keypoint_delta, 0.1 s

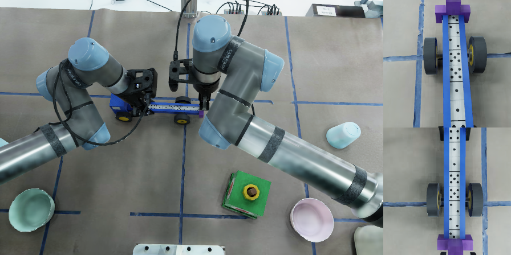R 46 709 349, 1 100 -1, 5 1 100, 30. L -129 765 355, 35 94 0, -4 1 -100, 33. Camera 807, 1 94 35, 100 -1 0

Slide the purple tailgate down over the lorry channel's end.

R500494500498500496498500505 L500500500501500533499500467
